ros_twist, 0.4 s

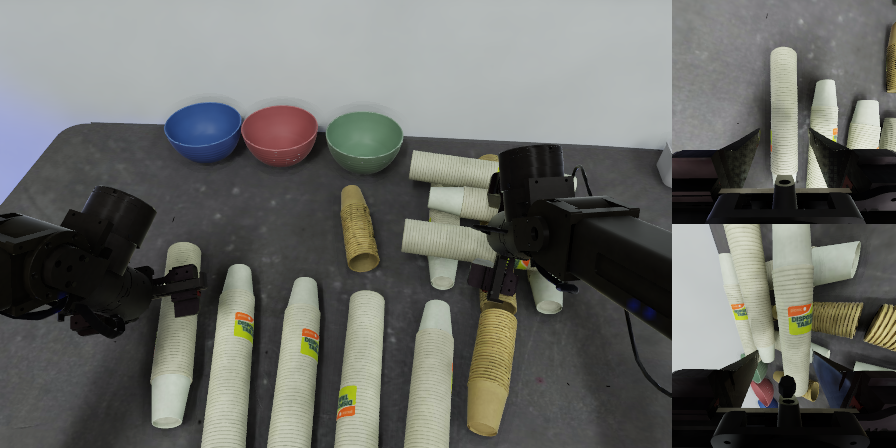R 530 -218 117, 66 2 -75, -74 16 -65, 74. L 386 214 82, 39 -3 -92, 23 -96 13, 67. Camera 72 -47 607, 68 7 -73, 10 -100 0

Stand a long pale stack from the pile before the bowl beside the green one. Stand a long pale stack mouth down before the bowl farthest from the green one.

right_twist: {linear: {x: 0.003, y: 0.001, z: -0.048}, angular: {x: 0.03, y: 0.23, z: 0.20}}
right_gripper: {position: 0.073}
left_twist: {linear: {x: 0.013, y: -0.004, z: -0.057}, angular: {x: 0.00, y: 0.00, z: 0.00}}
left_gripper: {position: 0.066}
